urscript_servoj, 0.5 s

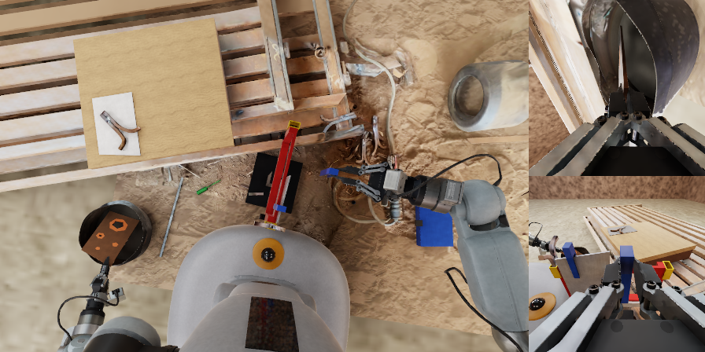R joints -65 30 22 107 45 1 -65, 347 -115 510, 10 97 -21, 99 -10 1, 14. L joints 121 -70 -50 -67 74 -14 -42, -8 538 139, 79 18 -58, -60 12 -79, 4. Camera 258 37 1233, 8 1 -100, 13 -99 0
servoj([-1.1293, 0.5255, 0.3821, 1.8683, 0.7889, 0.0109, -1.1376]) # right
rq_move(216) # right
servoj([2.1192, -1.2156, -0.8692, -1.1753, 1.2994, -0.2467, -0.7376]) # left
rq_move(244) # left

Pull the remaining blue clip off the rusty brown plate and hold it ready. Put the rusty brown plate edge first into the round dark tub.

rq_move(255) # right
servoj([2.0665, -1.2101, -0.8466, -1.0795, 1.3135, -0.2666, -0.8168]) # left
rq_move(255) # left
